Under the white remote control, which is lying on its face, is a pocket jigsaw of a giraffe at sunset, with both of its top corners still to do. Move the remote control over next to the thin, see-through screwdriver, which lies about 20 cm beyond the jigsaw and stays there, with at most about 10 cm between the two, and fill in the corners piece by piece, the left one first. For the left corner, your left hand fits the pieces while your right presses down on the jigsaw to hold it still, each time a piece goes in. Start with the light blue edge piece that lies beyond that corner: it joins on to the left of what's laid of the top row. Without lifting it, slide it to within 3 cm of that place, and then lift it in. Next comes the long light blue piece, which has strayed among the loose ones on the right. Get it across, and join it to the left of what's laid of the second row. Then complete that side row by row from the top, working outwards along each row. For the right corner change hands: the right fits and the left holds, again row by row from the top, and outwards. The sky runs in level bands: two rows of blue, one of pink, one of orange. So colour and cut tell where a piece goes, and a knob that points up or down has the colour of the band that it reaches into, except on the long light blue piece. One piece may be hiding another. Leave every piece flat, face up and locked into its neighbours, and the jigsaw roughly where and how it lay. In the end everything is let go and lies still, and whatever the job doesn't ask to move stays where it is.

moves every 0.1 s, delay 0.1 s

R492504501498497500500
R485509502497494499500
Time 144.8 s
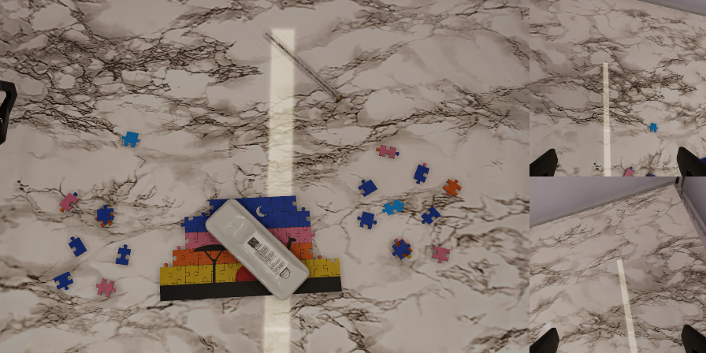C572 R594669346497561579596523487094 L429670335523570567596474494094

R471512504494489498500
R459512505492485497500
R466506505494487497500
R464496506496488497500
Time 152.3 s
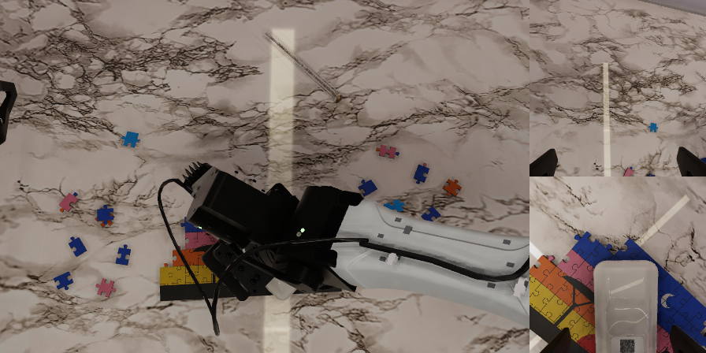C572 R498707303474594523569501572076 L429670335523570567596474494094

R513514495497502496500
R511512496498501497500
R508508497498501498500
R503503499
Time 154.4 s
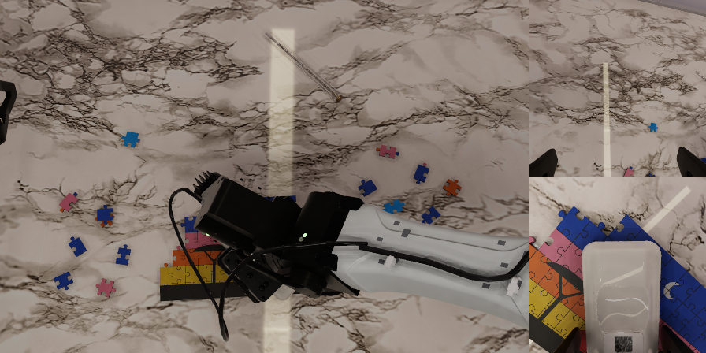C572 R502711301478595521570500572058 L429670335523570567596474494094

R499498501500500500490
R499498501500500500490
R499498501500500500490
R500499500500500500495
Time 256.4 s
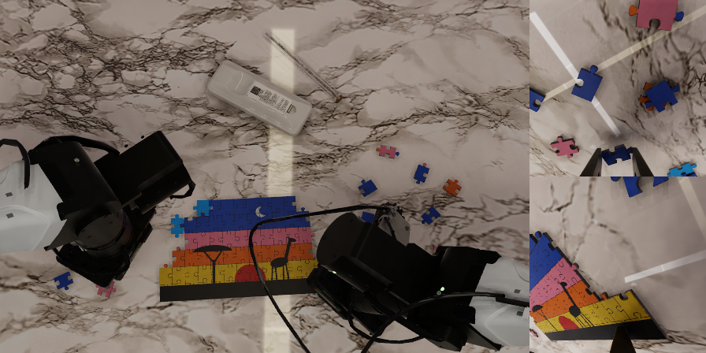C572 R520711292457588519570546446000 L463709301499600500549500587024

R509506506500504496500 L499474499502547499500
R509507505500504496500 L499481498502568500500
R509506505500504496500 L500484498502579500500
R509506505500504496500 L501484499502585499500
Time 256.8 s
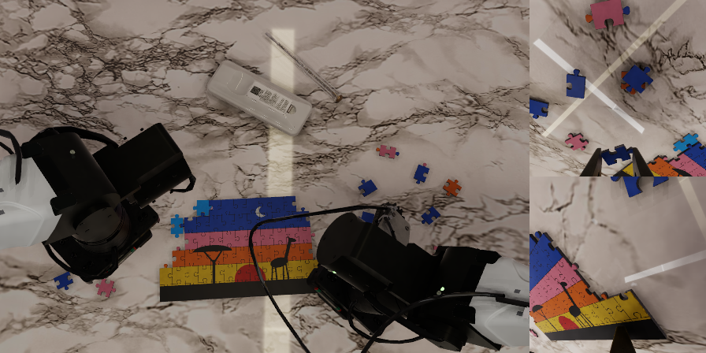C572 R520711292457588519570546446000 L462706301498600500583502556024

R509506506500504496500 L502484500502588499500
R509506506500504496500 L503484501502589498500
R509506505500504496500 L504484501502590498500
R509506505500504496500 L504484501503590498500
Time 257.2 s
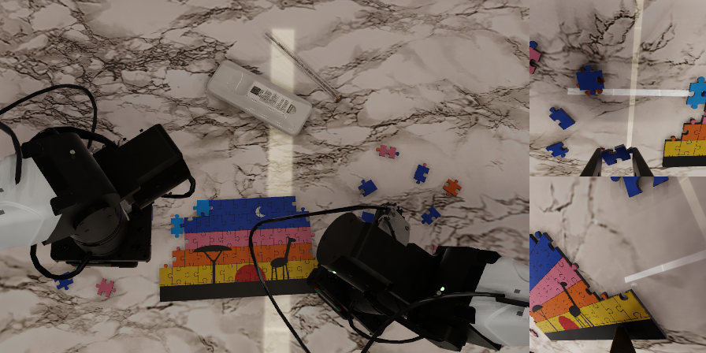C572 R520711292457588519570546446000 L462706300497600500598503480024

R509506505500504496500 L505484501503591498500
R509506506500504496500 L515482508502572497500
R509506506500504496500 L524479516501552496500
R509506505500504496500 L536480524501536495500
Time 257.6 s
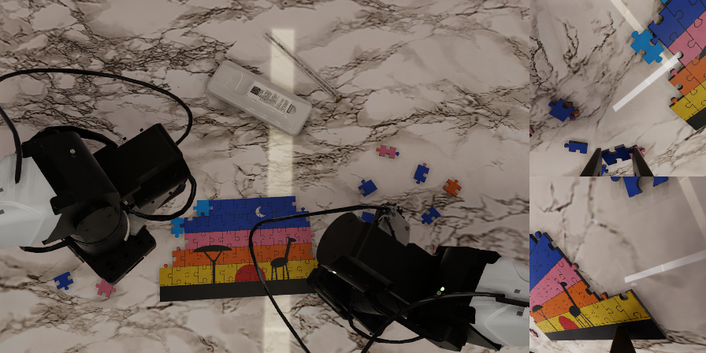C572 R520711292457588519570546446000 L464704302498600502562503421024

R509506506500504496500 L540488526500528496500
R509506505500504496500 L539493523498524498500
R509506505500504496500 L527493514497518499500
R509506505500504496500 L526491512497519498500
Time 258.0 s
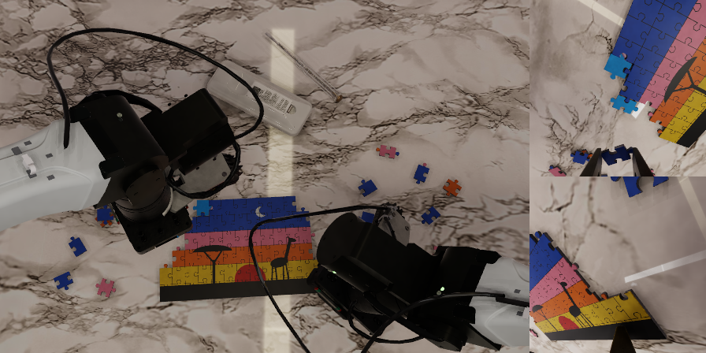C572 R520711292457588519570546446000 L476703311499600503542503409024

R509506506500504496500 L523490509497520498500
R509506506500504496500 L521490508497517497500
R509506505500504496500 L514498504497518497500
R509507505500504496500 L506504498496519498500
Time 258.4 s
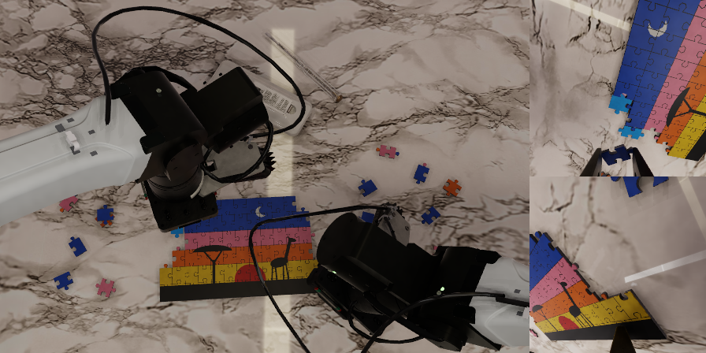C572 R520711292457588519570546446000 L482704314499600502528503404024

R509507505500504496500 L504506497496518498500
R509506505500504496500 L505507498497516497500
R509506506500504496500 L506506499497513496500
R509506505500504496500 L507504500498511495500
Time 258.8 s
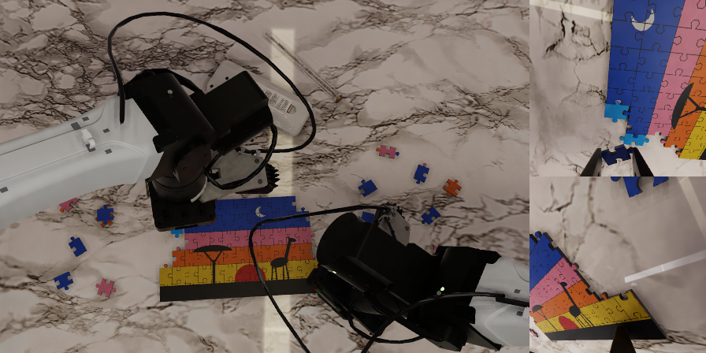C572 R520711292457588519570546446000 L481707314496600501514501401024

R509507505500504496500 L506505499497510495500
R509506505500504496500 L505504499497507495500
R509506506500504496500 L504505499497505496500
R509506506500504496500 L503506499497503496500
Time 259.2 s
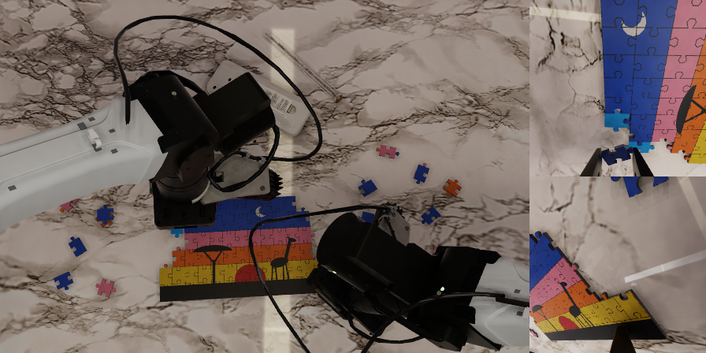C572 R520711292457588519570546446000 L482709315497600501507501400024

R509507505500504496500 L502505498497502496500
R509507505500504496500 L502503497497501496500
R509506505500504496500 L502500497497501496500
R509506506500504496500 L503499497497501496500
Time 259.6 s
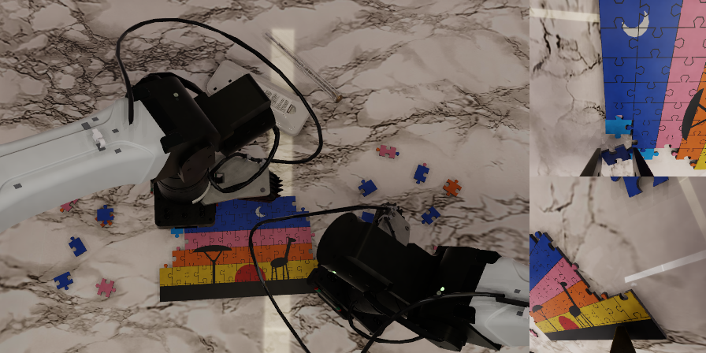C572 R520711292457588519570546446000 L482710315497600501506501400024

R509506505500504496500 L502499497497501496500
R509506505500504496500 L502499497497501496500
R509506505500504496500 L502499497497501496500
R509506505500504496500 L502498497498500497500
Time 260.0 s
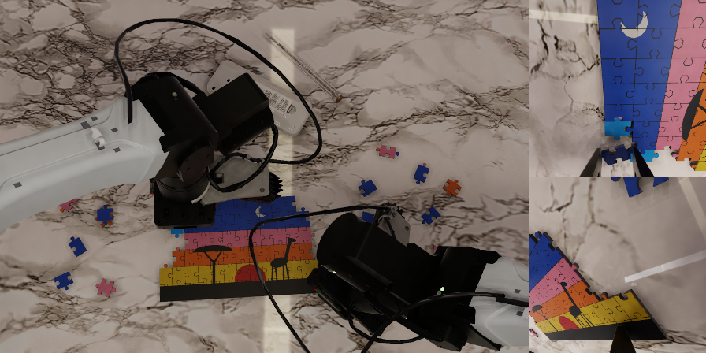C572 R520711292457588519570546446000 L482711315498600499505499400024

R509506506500504496500 L503496498
R509506505500504496500 L503496499
R509506505500504496500 L502495500
R509506505500504496500 L501496500
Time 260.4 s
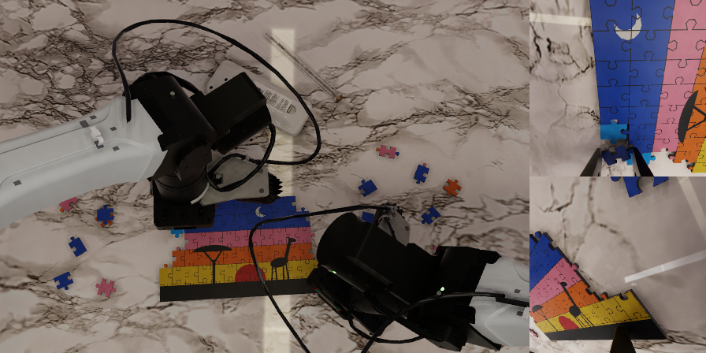C572 R520711292457588519570546446000 L482711314500600497505497400024

R509506506500504496500 L501496500
R509506506500504496500 L501496500
R509506505500504496500 L501496500
R509506505500504496500 L501496500
R509507505500504496500 L500496500
R509506506500504496500 L500496500
R509506506500504496500 L500498500
R509506505500504496500
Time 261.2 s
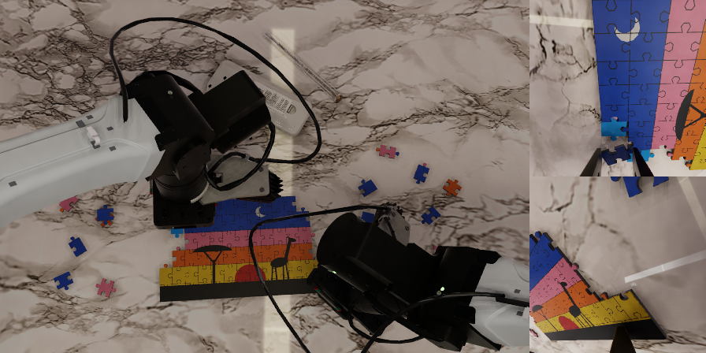C572 R520711292457588519570546446000 L483710314501600498505498400024

R509506505500504496500
R509506506500504496500 L499502500
R509507505500504496500 L499491500
R509506505500504496500 L499480500
R509506505500504496500 L498473500500505501500
R509506506500504496500 L500467500501509500500
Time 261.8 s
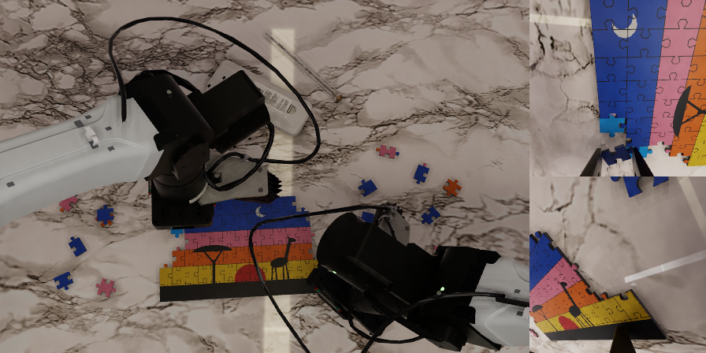C572 R520711292457588519570546446000 L482708314499600497505497400024

R509506505500504496500 L502471500503516499500
R509506505500504496500 L501480498503522499500
R509506505500504496500 L500495500503525500500
R509507505500504496500 L502506501502525500500
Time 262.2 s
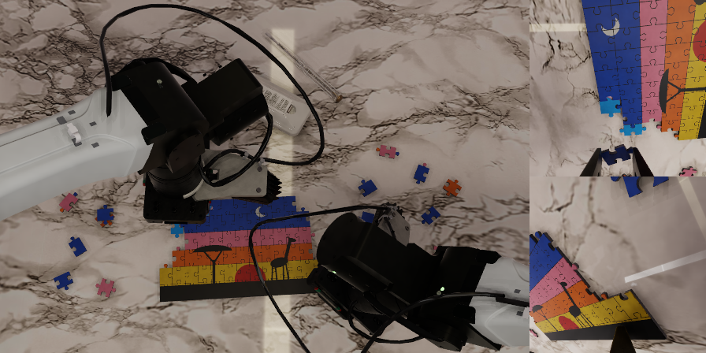C572 R520711292457588519570546446000 L482702314501600498491499400024

R509506506500504496500 L502513501502523501500
R509506505500504496500 L502516501502519501500
R509506505500504496500 L502516502502516501500
R509506505500504496500 L503516502502513501500
